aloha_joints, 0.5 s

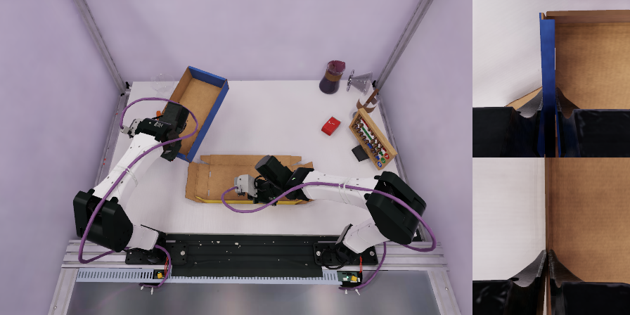R joints 53 85 44 -17 -15 -33, 170 -29 44, 7 58 -81, 100 -2 8, 3. L joints -19 79 71 -64 -30 -83, 295 266 166, 42 41 -81, 88 -42 24, 8. Camera -179 25 966, 49 2 -87, 1 -100 -2
[-0.333, 1.380, 1.242, -1.123, -0.526, -1.454, 0.09, 0.933, 1.479, 0.774, -0.304, -0.263, -0.570, 0.03]

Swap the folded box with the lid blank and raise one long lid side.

[-0.327, 1.495, 1.316, -1.031, -0.493, -1.290, 0.00, 0.935, 1.476, 0.772, -0.353, -0.282, -0.578, 0.00]
